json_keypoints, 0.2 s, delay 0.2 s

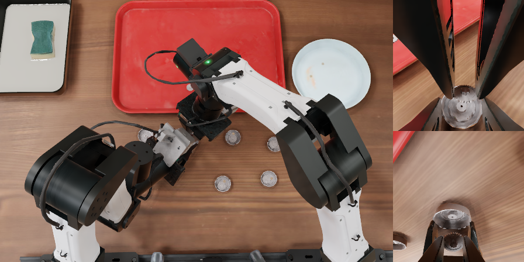R 280 35 43, -23 27 -93, -73 -69 -2, 17. L 270 49 19, 62 -64 -45, -72 -70 -1, 34. Camera 17 29 913, 30 0 -95, -2 -100 0
{"right": {"points": [308.1, 2.4, 155.1, 293.5, 47.2, 43.3, 266.8, 22.1, 42.7]}, "left": {"points": [195.4, 125.0, 73.6, 250.7, 29.7, 18.9, 289.6, 67.4, 19.3]}}

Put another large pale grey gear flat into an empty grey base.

{"right": {"points": [310.1, 3.5, 153.8, 295.0, 46.3, 41.5, 271.7, 24.3, 40.9]}, "left": {"points": [196.1, 124.8, 74.3, 252.9, 30.6, 20.1, 289.0, 65.6, 20.4]}}
